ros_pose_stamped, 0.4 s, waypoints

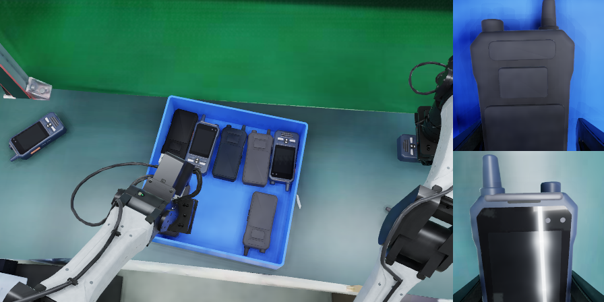R 418 -416 74, -9 -17 -98, -100 6 8, 54. L 272 102 28, 20 -4 -98, -18 -98 1, 64. Camera 99 -20 949, 32 2 -95, 5 -100 0
right_pose: {position: {x: 0.4176, y: -0.4163, z: 0.0735}, orientation: {x: 0.686, y: -0.721, z: 0.034, w: 0.092}}
right_gripper: {position: 0.0543}
left_pose: {position: {x: 0.2716, y: 0.1019, z: 0.0280}, orientation: {x: 0.991, y: -0.089, z: 0.100, w: 0.012}}
left_gripper: {position: 0.0641}

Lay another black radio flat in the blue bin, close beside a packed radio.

right_pose: {position: {x: 0.3835, y: -0.3021, z: 0.1508}, orientation: {x: 0.818, y: -0.566, z: 0.078, w: 0.068}}
right_gripper: {position: 0.0376}
left_pose: {position: {x: 0.2761, y: 0.1132, z: 0.1250}, orientation: {x: 0.990, y: -0.099, z: 0.102, w: 0.009}}
left_gripper: {position: 0.0634}
